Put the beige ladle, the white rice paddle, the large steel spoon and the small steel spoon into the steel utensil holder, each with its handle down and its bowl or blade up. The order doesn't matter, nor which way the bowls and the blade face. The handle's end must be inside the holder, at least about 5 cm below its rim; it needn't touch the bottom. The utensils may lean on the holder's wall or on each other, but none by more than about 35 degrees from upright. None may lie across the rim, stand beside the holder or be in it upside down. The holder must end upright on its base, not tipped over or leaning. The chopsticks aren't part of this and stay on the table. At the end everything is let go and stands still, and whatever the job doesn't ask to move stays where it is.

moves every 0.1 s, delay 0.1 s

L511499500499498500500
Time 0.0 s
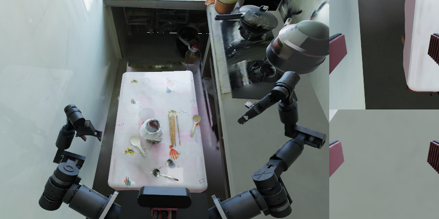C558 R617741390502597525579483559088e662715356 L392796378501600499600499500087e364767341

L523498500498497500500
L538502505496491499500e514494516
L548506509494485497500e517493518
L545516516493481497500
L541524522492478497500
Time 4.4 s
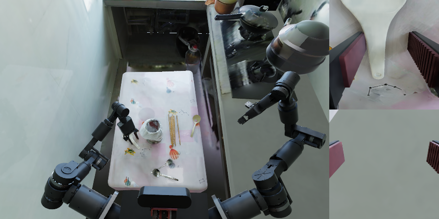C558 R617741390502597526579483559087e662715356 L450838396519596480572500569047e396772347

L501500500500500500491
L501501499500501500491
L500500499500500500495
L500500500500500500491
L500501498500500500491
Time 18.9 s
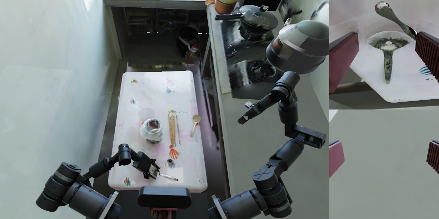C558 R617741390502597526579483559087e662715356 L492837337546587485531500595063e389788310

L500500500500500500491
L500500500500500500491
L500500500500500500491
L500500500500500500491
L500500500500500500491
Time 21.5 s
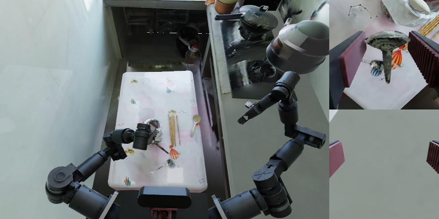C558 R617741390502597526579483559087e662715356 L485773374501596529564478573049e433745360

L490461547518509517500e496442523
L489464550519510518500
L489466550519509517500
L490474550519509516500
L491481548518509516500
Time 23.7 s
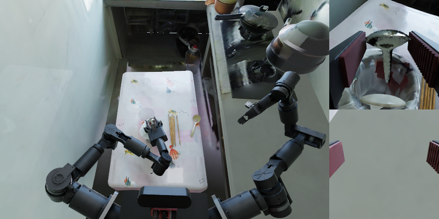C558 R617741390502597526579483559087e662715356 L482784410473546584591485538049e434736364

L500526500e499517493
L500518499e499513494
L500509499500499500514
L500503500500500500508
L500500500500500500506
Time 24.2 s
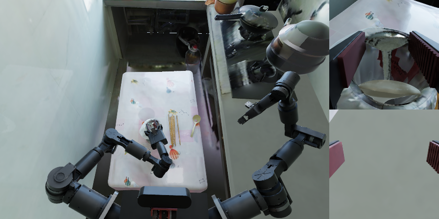C558 R617741390502597526579483559087e662715356 L482794410472546584591486538053e433742361

hold
hold
hold
hold
hold
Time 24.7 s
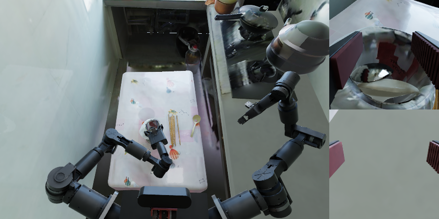C558 R617741390502597526579483559087e662715356 L482794410472546584591486538056e434742361

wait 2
L501489498
L502477495
L509475482495505501500
L516480470491510503500
L523491465485517506500
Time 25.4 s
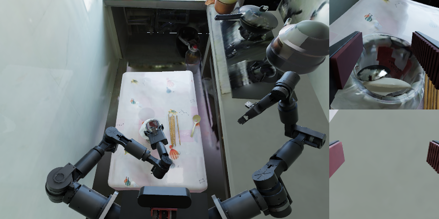C558 R617741390502597526579483559087e662715356 L484787405475549583593489534056e434739362

L527502464480522508500
L528510466478523508500
L527514469478523508500
L527517471478523508500
L526519473478522508500
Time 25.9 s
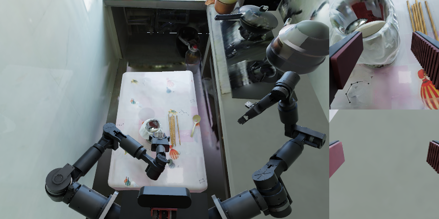C558 R617741390502597526579483559087e662715356 L497791386496575566599512493056e433733365

L524522475478522508500
L523524475478522508500
L523526476478521508500
L523527476478521509500
L522529476478521509500
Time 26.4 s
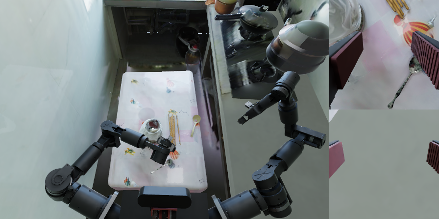C558 R617741390502597526579483559087e662715356 L509803373501595532582517445056e434731366

L522531476478521509500
L519533478479520508500
L517533479480519508500
L510529484487511506500
L505523489494503503500
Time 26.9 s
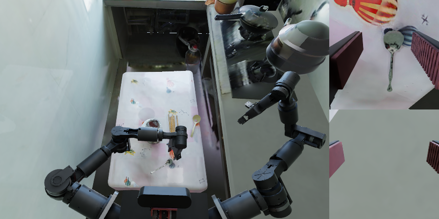C558 R617741390502597526579483559087e662715356 L518820362490599497552502415056e447731358

L501513494498502501500
L500504497e500497501
Le499495503
hold
hold
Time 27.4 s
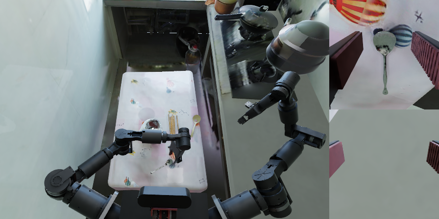C558 R617741390502597526579483559087e662715356 L519824359488599493549500413056e450732355

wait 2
L495511499
L489522497
L487528496
L490529496
L494523497
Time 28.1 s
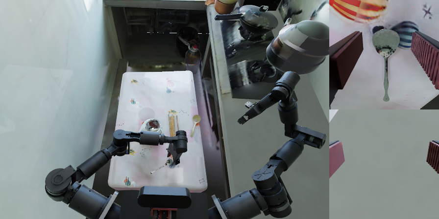C558 R617741390502597526579483559087e662715356 L516832358488599493549500413056e447735356

L496516498e498500501
L498508500499499500495e499496503
L498502502500499500495
L500500501500500500491
L500500500500500500491
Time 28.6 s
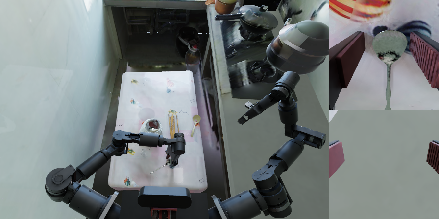C558 R617741390502597526579483559087e662715356 L514839358488599493550500413051e446737356

L500500500500500500491
L500500500500500500491
L501500499500500500491
L501500500500500500491
L500500500500500500491
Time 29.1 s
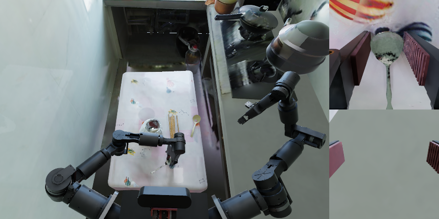C558 R617741390502597526579483559087e662715356 L514838358488599493550500414038e446737356

L500500500500500500495
L500500500500500500495
L500500500500500500495
L500500500500500500506
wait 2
L499489500
L499479501
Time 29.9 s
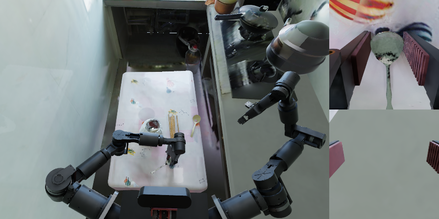C558 R617741390502597526579483559087e662715356 L514838358488599493550500413037e445736357

L498463504502499499500
L496449507505497498500
L494444511511492496500
L491442515516489495500
L489443519520488494500
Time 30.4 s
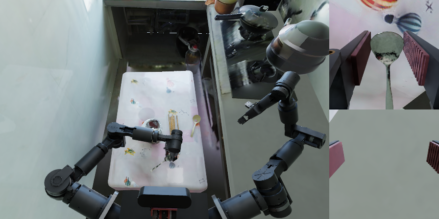C558 R617741390502597526579483559087e662715356 L512816360492600503559507419037e440727363

L488446520521487493500
L488451520522487493500
L487452521523485493500
L486455521523485493500
L486456522523485493500
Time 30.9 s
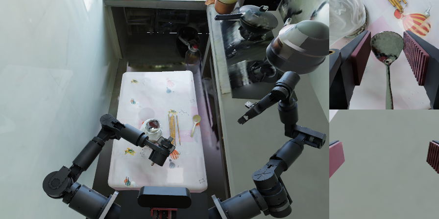C558 R617741390502597526579483559087e662715356 L506790370499592539581523446037e436716368

L486459522524485493500
L485460523524484493500e516497493
L485463521524484493500e518501491
L485465520524484493500
L485466521524484493500
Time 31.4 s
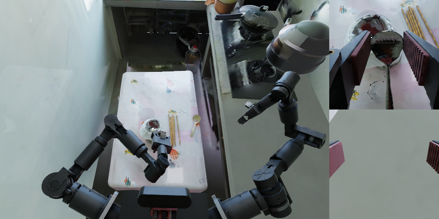C558 R617741390502597526579483559087e662715356 L497769383493568573596524487037e442712365

L484467523524483493500
L484471522523483494500
L484474521522484494500
L488481516516489496500
L491488512511492498500
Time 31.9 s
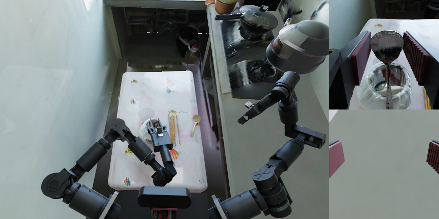C558 R617741390502597526579483559087e662715356 L489754394475536590597509523037e450712361

L495494506506496498500e504494498
L499498501e501493500
hold
hold
hold
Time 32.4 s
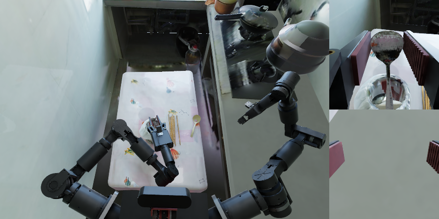C558 R617741390502597526579483559087e662715356 L488752396472530591596504528037e451711360

L496500511502500501500
L491500522503500502500
L486500530508500503500
L484501533512500504500
L488510524510499504500
L492518514508499503500
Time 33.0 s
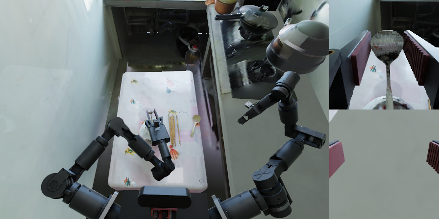C558 R617741390502597526579483559087e662715356 L482753410470515594595505530037e447713362

L498528502507500503500
L501535495506500503500
L502542495504500502500
L501546497502501501500
L500547498
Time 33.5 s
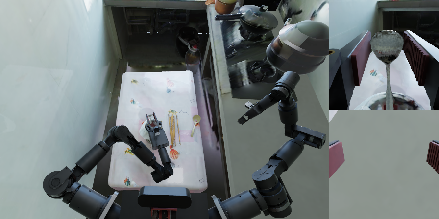C558 R617741390502597526579483559087e662715356 L482769410469506595595505531037e450725358

L499548499
L499539500e499533487
L499532500e497530488
L499525500
L500518499
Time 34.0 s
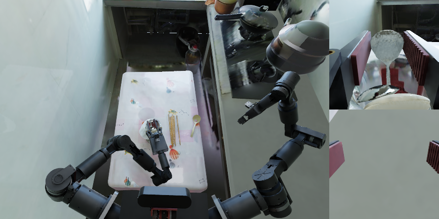C558 R617741390502597526579483559087e662715356 L482789410470505595595505530037e450739352

L500508499500499501514
L500503499500500501508
L500500500500500500506
hold
hold
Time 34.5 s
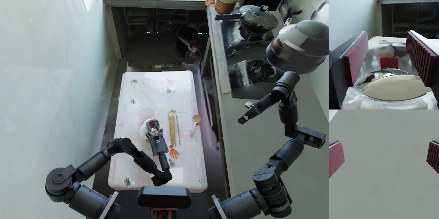C558 R617741390502597526579483559087e662715356 L482792410470505595595505530045e451741350

hold
hold
hold
hold
hold
